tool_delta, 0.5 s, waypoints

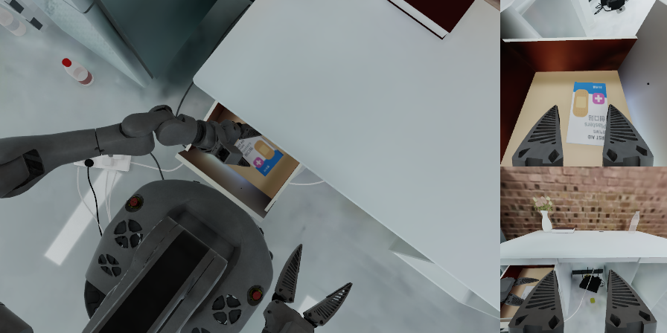R 159 849 -118, 57 35 74, 79 0 -61, 119. L 28 1147 192, 66 75 -3, -53 45 -72, 115. Camera 890, 0 99 12, 100 0 0

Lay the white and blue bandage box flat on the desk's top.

R500500500500500500499 L500496500499500499489
